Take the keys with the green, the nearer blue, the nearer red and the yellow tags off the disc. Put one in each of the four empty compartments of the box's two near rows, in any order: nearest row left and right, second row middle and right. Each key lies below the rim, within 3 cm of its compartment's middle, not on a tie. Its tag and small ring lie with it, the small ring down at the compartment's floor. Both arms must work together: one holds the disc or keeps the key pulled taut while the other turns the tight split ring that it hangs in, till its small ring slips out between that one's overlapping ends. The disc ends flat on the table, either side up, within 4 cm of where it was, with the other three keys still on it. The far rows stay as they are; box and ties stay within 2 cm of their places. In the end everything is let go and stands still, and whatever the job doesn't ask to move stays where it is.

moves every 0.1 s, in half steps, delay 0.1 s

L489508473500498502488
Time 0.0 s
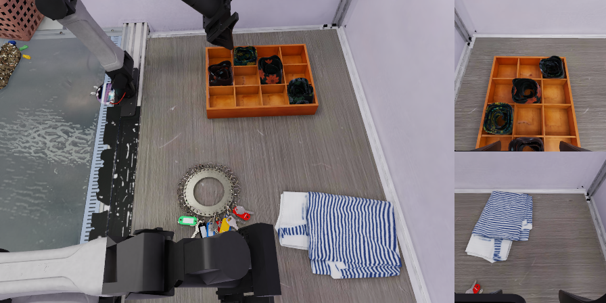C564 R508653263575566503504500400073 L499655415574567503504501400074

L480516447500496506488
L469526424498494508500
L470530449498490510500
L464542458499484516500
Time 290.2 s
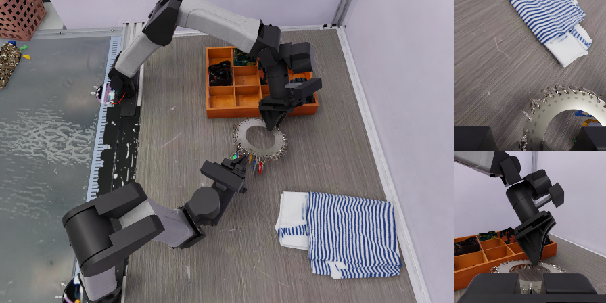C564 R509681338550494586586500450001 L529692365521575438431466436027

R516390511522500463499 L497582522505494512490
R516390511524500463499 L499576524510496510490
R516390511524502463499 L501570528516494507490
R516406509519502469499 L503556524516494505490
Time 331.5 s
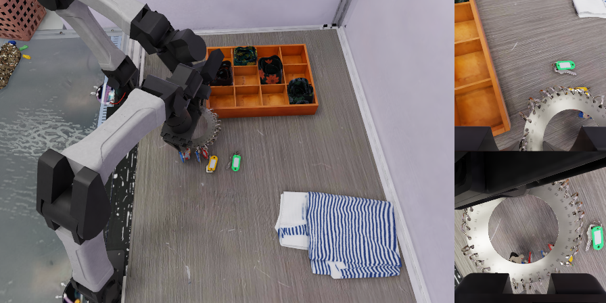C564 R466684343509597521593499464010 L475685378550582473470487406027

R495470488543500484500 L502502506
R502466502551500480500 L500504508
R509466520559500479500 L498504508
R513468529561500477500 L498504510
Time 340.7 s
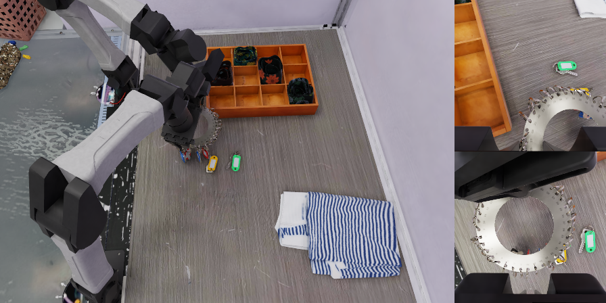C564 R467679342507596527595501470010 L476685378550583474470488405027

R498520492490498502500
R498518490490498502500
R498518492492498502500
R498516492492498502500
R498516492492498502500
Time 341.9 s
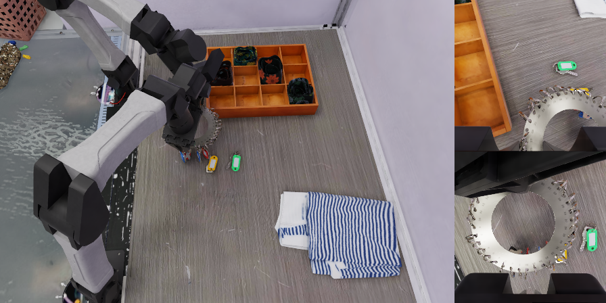C564 R467681341507597523596500471010 L476685378550583474470488405027

R498504498
R498504498
R496510496
R494514494498502500500
R492518494
R494514498502504500500
R496512502504506498500
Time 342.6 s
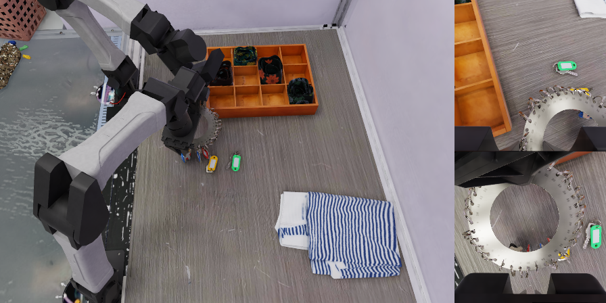C564 R466684340506598520596500472010 L476685378550583474470488405027

R498508504506508498500
R500506506506508498500
R502504510508506496500
R502502510508504496500
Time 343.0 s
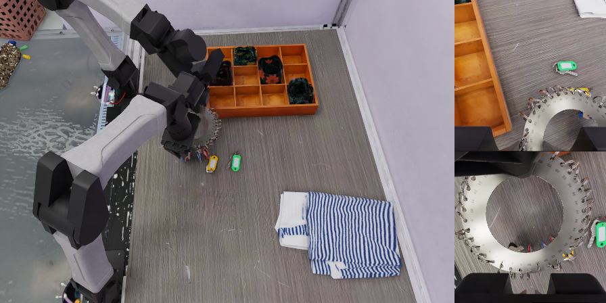C564 R466687339506598519596500471010 L476685378550583474470488405027

R502504510506504496500
R502498510506504498500
R504496508506504498500
R502496506506504498500
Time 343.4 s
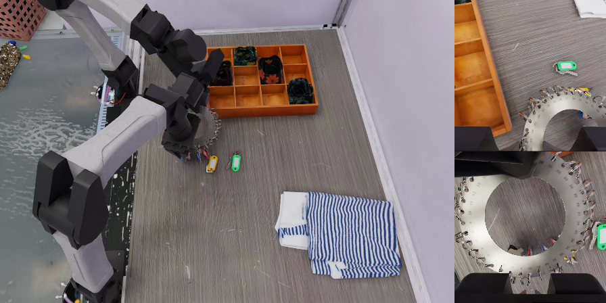C564 R466688340506598520596500471010 L476685378550583474470488405027

R502496506506504498500
R502496506506504498500
R502496504506504498500
R502494504504504498500
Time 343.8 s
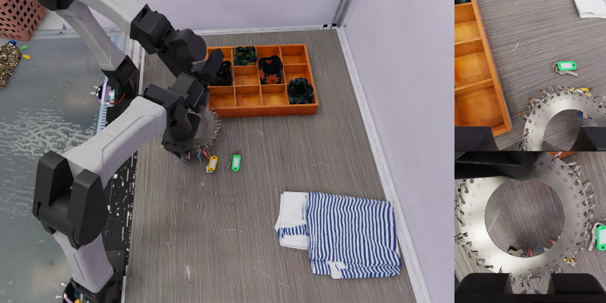C564 R466688340507598520596500471010 L476685378550583474470488405027

R500494504504504500500
R500494504504504500500
R500494504504504500500
R500494504504504500500
R500494504504504500500
R500492504504504500500
R500494504504504498500
R502494504
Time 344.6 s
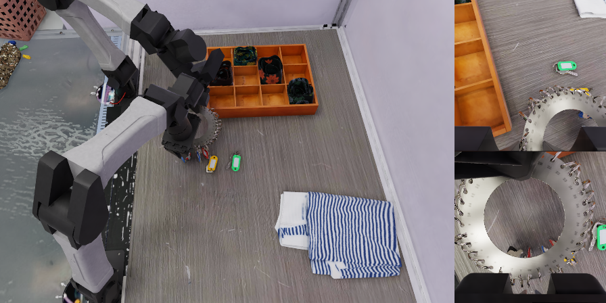C564 R466688340507598520595500470010 L476685378550583474470488405027

R502494504
R502494504
R502494504
R502494502
R502494502
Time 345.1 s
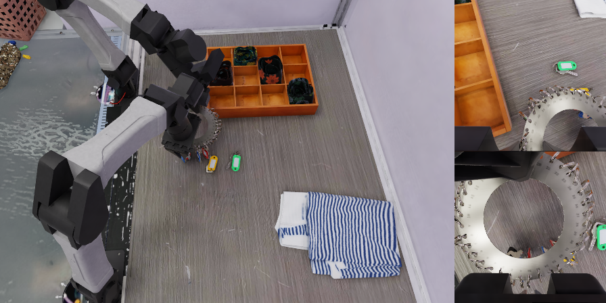C564 R466688340507598521595500469010 L476685378550583474470488405027

R500494500
R500494500
R500494500
R500494500
R500494500
R500494500
R500494500
R500492500
R502490500
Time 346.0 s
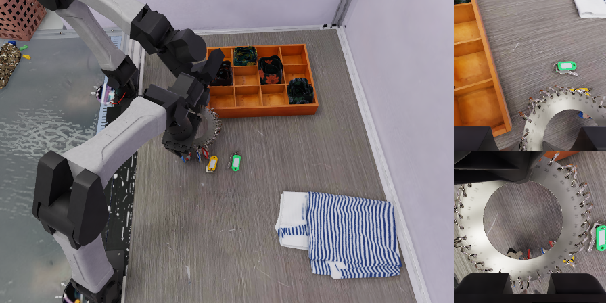C564 R466688341507597521595500469010 L476685378550583474470488405027

R502490500
R502490498
R504488500
R504486500
R506488502
R506488506
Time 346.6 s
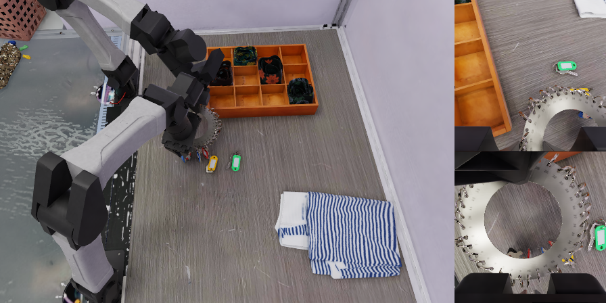C564 R466688341508597522595500469010 L476685378550583474470488405027

R506488508
R506492508
R506496506
R506502506
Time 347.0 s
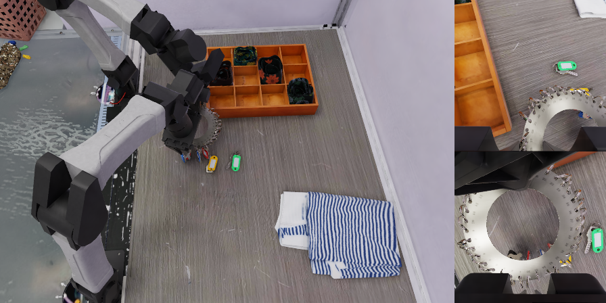C564 R467686342509597523595499469010 L476685378550583474470488405027

R508506506
R508508506
R506512504496500504500
R504514500494500504500
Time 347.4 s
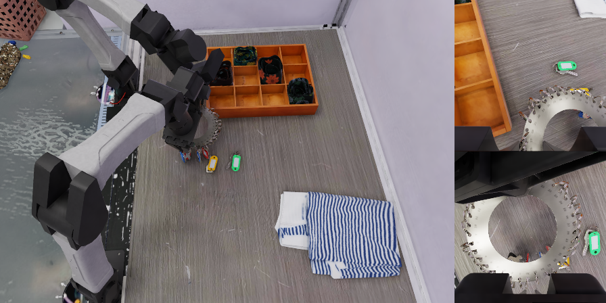C564 R467685343509596525595499469010 L476685378550583474470488405027

R502514500494500506500
R502516500494500506500
R502516500494500504500
R500514500494498504500
R500514500494498504500
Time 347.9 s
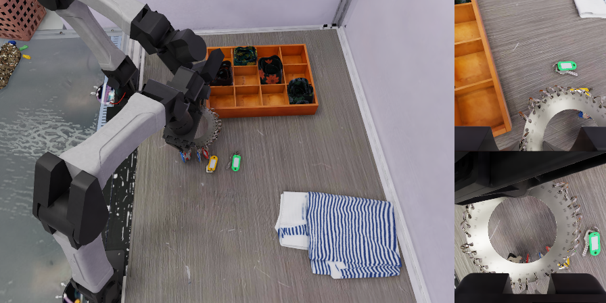C564 R467685343509596525595499469010 L476685378550583474470488405027

R502514500494500504500
R502514498494500504500
R502514498494500504500
R502514498494500504500
R502514498494500504500
R502514498494500504500
R502512500494500504500
R500508500
R498506498
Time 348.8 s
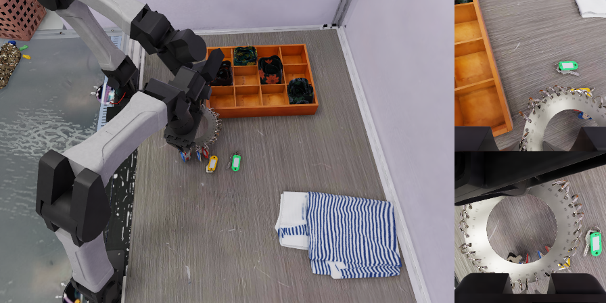C564 R467686343508597523595499469010 L476685378550583475471489405027

R498506498
R498506498
R500506498
R500506498
R500506500
R498506500
R498506500
R500506500
R500506500
R498504500
R498504500
R496504502
R496502502
R498502502
hold
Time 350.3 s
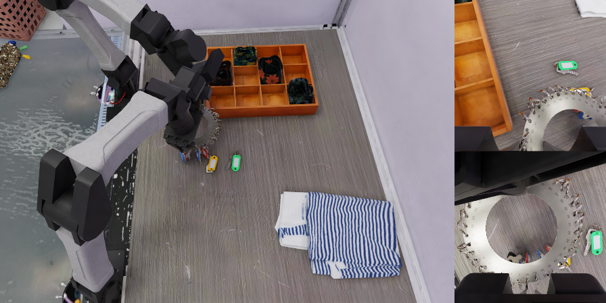C564 R467686343508597522595499469010 L476685378550583475471489405027

R500504502
R500504502
R500504502
R500504502
R500504502
R500504502
R500504502
R500504502
R500504502
R500504502
R500504502
R500504502
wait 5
R500498502
R500494502
R500490500
R500488500
R500488500
R500488500
R500488500
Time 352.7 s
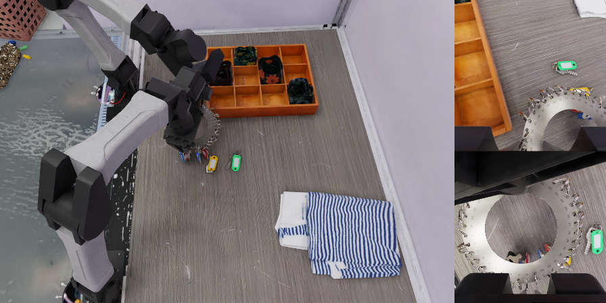C564 R467686343508597521595499468010 L476685378550583474470488405027

R500488500
R500490500
R500492500 L496502504
R498496496 L494504506
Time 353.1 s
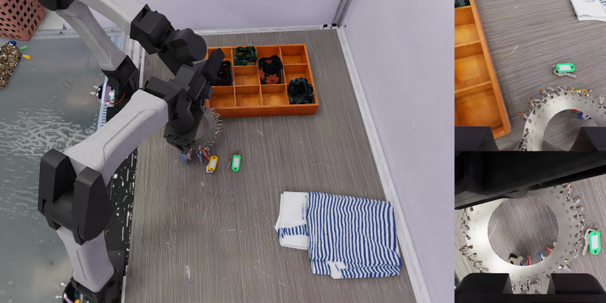C564 R468685343509597522595499468010 L476685377551582473470488405027

R496498496 L494504506
R496498494 L494504506
R496498494 L494504506
R496498494 L494504506
R496498494 L494504506
R496498494 L494504506
R496498496 L494504506
R498498496 L494504506
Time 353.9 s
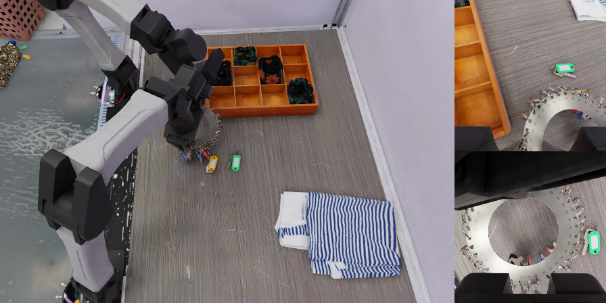C564 R468685343509597522595499468010 L476685377551582473470488405027

L494504506
L494504506
L496504504
L498502504
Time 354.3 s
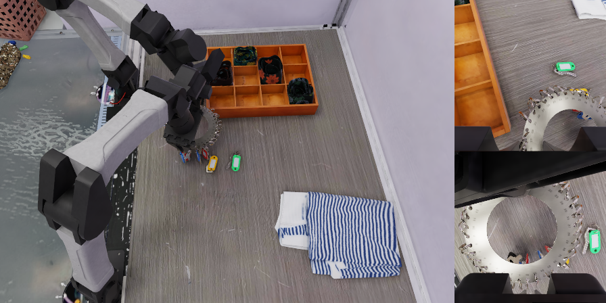C564 R467685343508597521595499468010 L476685378550582473470488405027

L500502504
L500502504
hold
hold
hold
R498500502
R496502504
R496502504
R496502504
R498500502
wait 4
R500504502
R500506504
R500508504
R500510504
R502514506
R502516506
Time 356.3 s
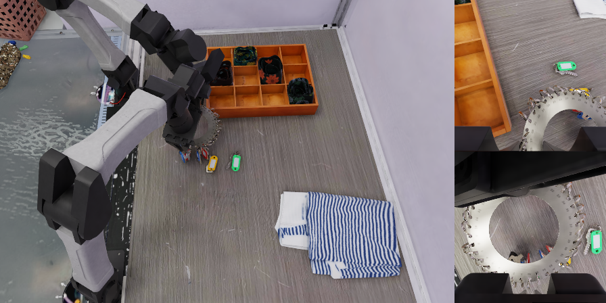C564 R467685343508597522595499468010 L476685378550582474470488405027

R502516504
R500516502
R500516500
R498516498
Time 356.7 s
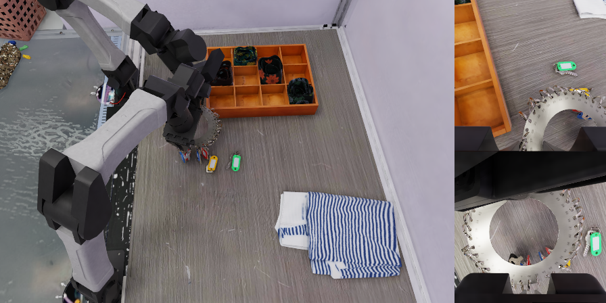C564 R467685344509597523595499468010 L476685378550582474470488405027

R500516498
R498516498
R498516498
R498516498
R498516498
R498516498
R500514498
R500512498
R500508500
R500506498
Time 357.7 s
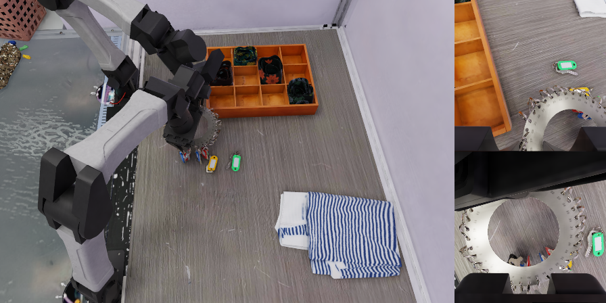C564 R467686344508597522595499468010 L475685378550583474470488405027

R502504500
R502504500
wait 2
R502504502
R502504502
R502502502
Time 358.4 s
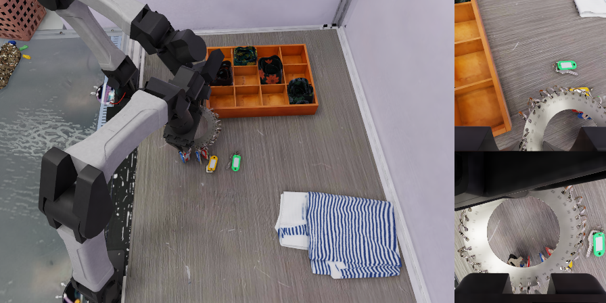C564 R467687344508597522595499468010 L475685378550583474470488405027

R502500502
R502498504
R502498502
R502498502
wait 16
R500498500502500500489
R500498500502500500489
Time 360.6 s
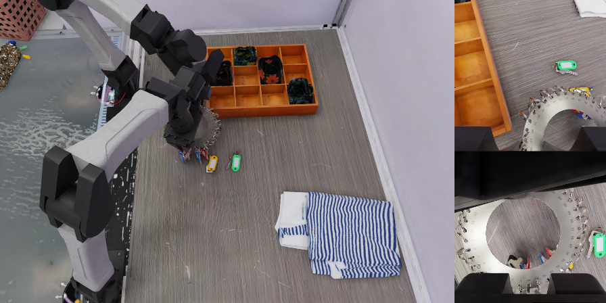C564 R467687344508597522595499468006 L475685378550583474470488405027

R500498500 L498502500
R502496502 L496504502502500502490
R506490510514502495500 L494506504
R507486518524504491499 L494508506
R509482520535506488499 L492510506504500504490
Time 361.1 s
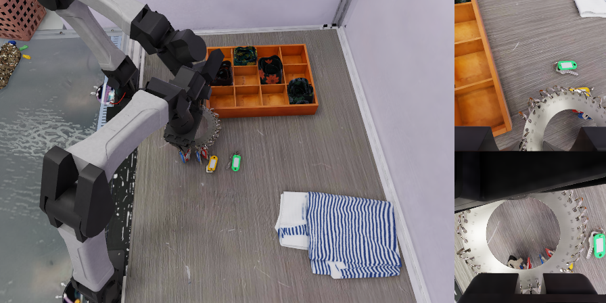C564 R467687344508597522595499468001 L476685378550583474470489405027

R509472522543506484499 L488510503502502506490
R509466522549506482499 L490508502
R507462524555506481499 L490508502
R509462526557504479499 L490508500
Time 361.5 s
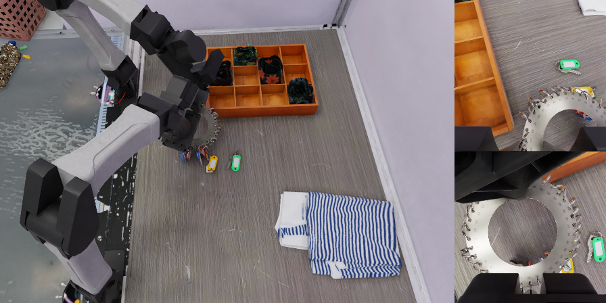C564 R466688345515592536594498466001 L475686379550583476471490405027

R511460529559502479499 L490508500
R513462529559500479499 L490508500
R515462529559500479499 L490508502
R515458529561500479499 L490508502
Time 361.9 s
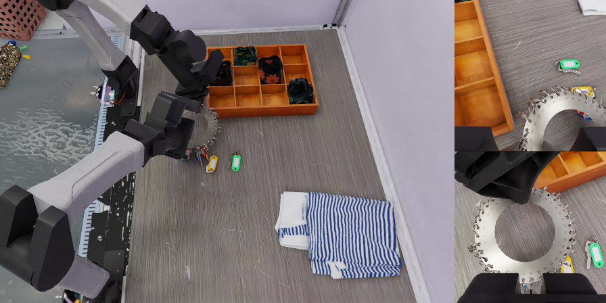C564 R466688344522581554593498464001 L475686379550583476470490405027

R515454529561498477499 L490506502
R515450529561498477499 L490508500
R515448529561498477499 L490508500
R515444527563498475499 L490508500
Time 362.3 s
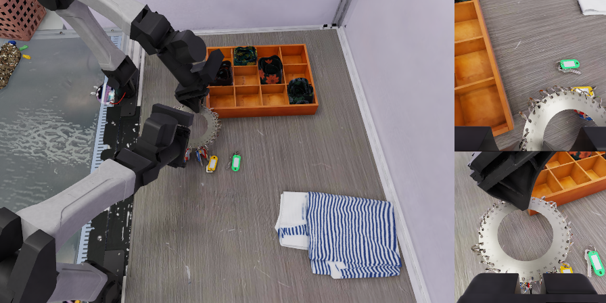C564 R466689344528567569593499464001 L475686379550583476470490405027

R515440527565498475499 L490508500
R515434525565498473499 L490506500
R513430523565498473499 L490506500
R513426521567498471499 L492506500
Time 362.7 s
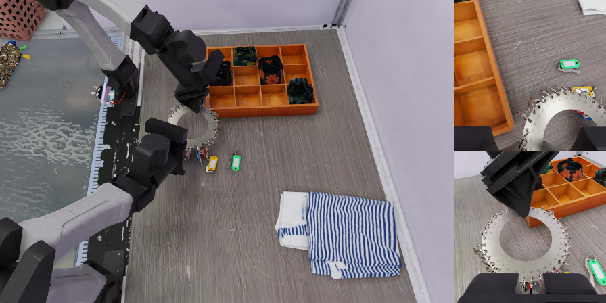C564 R466690345532549581593499464001 L475686379550583476470490405027

R513420519567500471499 L492506500
R513428515565500471499 L494504500
R511438513561500473499 L496502498498500502490
R508446510555498477499 L498500496
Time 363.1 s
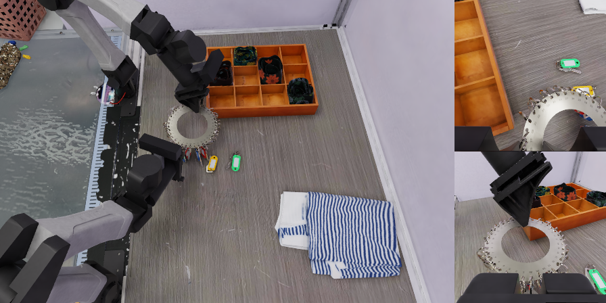C564 R466690345535529589593500463001 L475686379550583476470490405027

R506450506545498480499 L498500496
R504456502537498484499 L498498494
R502460500531498487499 L498498492
R502462500527498489499 L498498492496502500490
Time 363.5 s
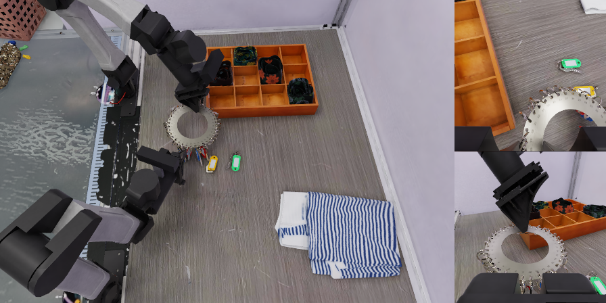C564 R466691346536514592593500463001 L475686379550583476471491405027

R500468498520500491499 L500496490
R500474496514500493499 L500494490
R498480496508500494499 L503494488494500500490
R498482494508500496499 L503492488494500498490
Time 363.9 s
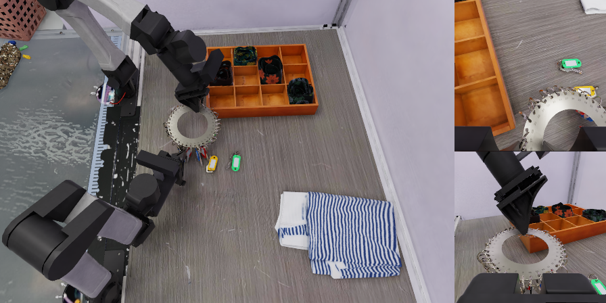C564 R466691346537510593593501463001 L475686379550583477471491405027

R498482494506500496499 L503492488494500498490
R498480494506500496499 L503492488494500498490
R498482494506500496499 L502494490494500500490
R498482494506500496499 L503494488494500500490
R498482494506500496499 L502494490494502500490
R498482494506500496499 L502494490494500500490
R498482494506500496499 L503494488494500500490
R498482496506500496499 L502494490
R500484498506500496499 L502494490
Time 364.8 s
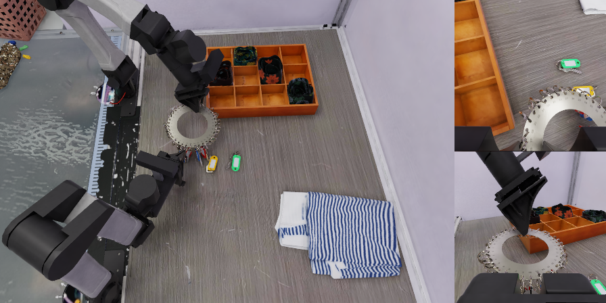C564 R466691345537509593593501463001 L475686379550583476471490405027

R502486500 L504494492
R502486500 L504494492
R502488500 L504494492
R502488500 L504494494
